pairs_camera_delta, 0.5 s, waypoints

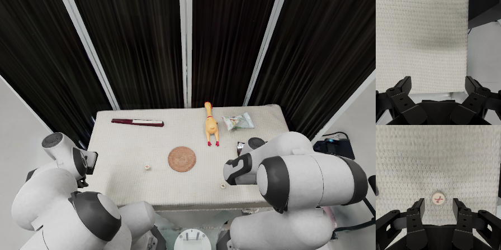R 273 258 1131, 1 56 83, -4 82 -56, 45. L -455 232 1014, 0 56 83, -3 83 -56, 85. Camera 1130, -1 -56 -83

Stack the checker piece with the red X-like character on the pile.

R: position x=+0 y=+16 z=+23 grip=+1 | L: position x=+0 y=+0 z=+0 rotation rx=+0.0 ry=+0.0 rz=+0.0 grip=-1
